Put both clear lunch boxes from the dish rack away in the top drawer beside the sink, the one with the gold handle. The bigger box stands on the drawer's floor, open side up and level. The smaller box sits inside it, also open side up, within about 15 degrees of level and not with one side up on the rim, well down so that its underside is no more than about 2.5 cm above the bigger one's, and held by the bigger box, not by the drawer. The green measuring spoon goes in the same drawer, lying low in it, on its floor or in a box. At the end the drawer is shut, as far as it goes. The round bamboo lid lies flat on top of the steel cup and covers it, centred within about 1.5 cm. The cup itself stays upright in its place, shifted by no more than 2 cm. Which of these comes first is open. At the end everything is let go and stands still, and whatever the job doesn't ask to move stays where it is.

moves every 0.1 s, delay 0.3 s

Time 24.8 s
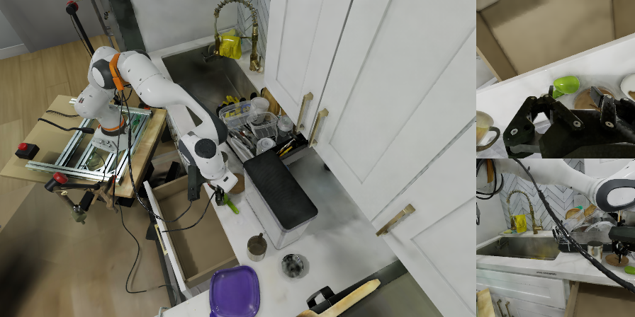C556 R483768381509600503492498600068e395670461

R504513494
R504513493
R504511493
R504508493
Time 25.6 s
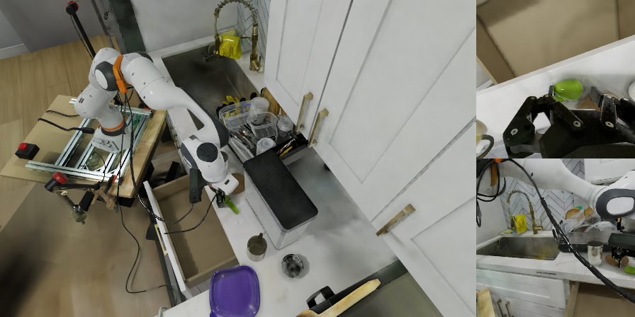C556 R484773381509600503492498600068e397672461

R502503496
R501501498
hold
hold
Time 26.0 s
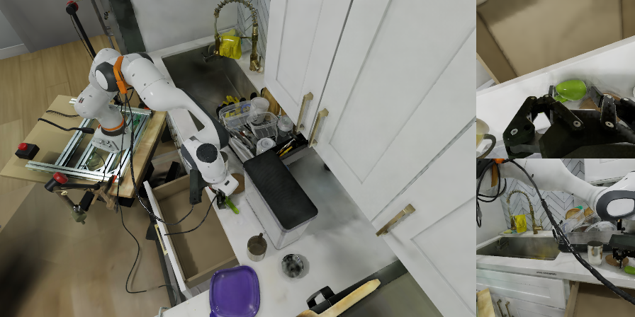C556 R484774380510599501492499600068e397672460

hold
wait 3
R501499500500500500460
R500499500500500500460
R500500500500500500460
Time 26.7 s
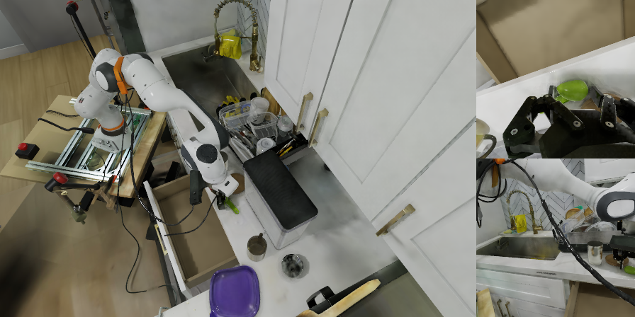C556 R484774379510599501492500600068e397673460

R500500501500500500460
R499501501500500500460
R499501501500500500460
R499501501500500500460
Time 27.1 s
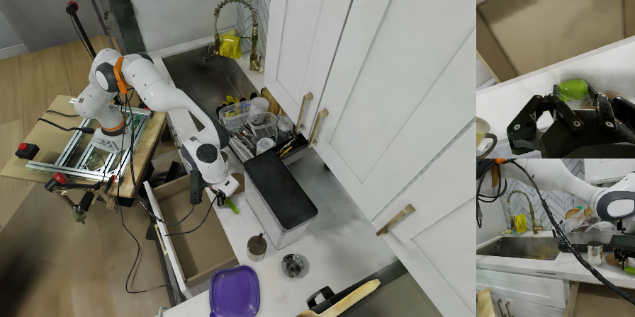C556 R485774379510599501492500600055e397673460

R499501500
R499500500
R499500500
R499500500
R499500500
R499500500
R499500500
R499500500
R495488497
R491475494
R483471484500503500490
R475471476500505501490
R469478469501506502490
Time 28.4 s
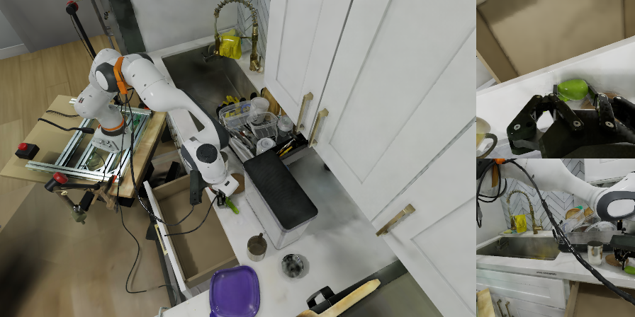C556 R484773379511599501492500600055e396672460

R467486466501507502490
R469494465501507502490
R471499466501507502490
R476507469501506502490
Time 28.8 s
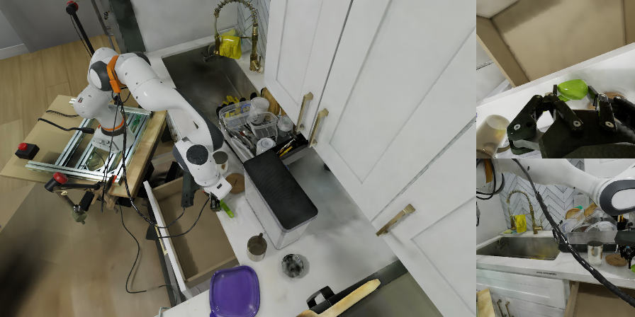C556 R478766370513599500498500600055e393670458

R480515470501506502490
R486525475500505502490
R491532477500504502490
R497537481499503501490
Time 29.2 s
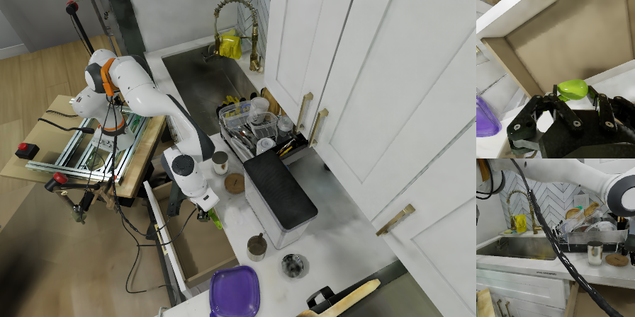C556 R469767361512599500505500600055e391671454

R501539483
R503540486
R504540488
R504539490500501500490
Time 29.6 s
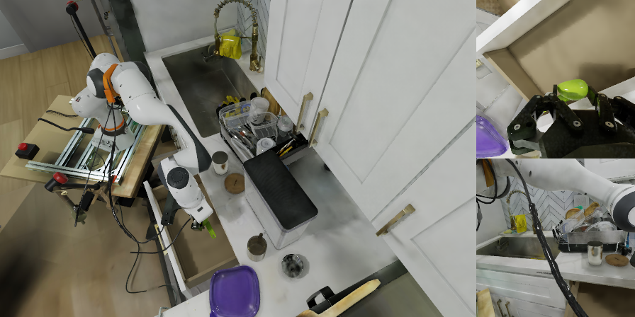C556 R464776356511599500509499600055e393674451

R505539490
R505539491
R506540491
R507540493
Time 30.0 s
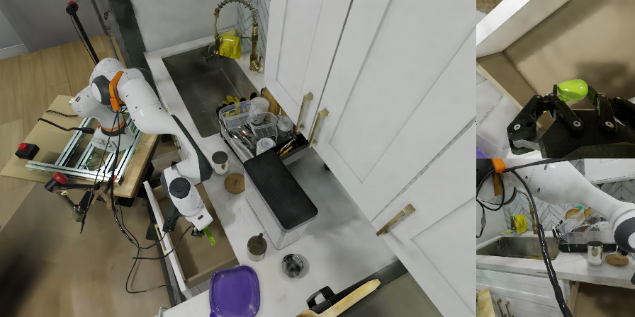C556 R463790354510599500511499599055e396680447

R507540493
R507540494
R507540493
R507528493
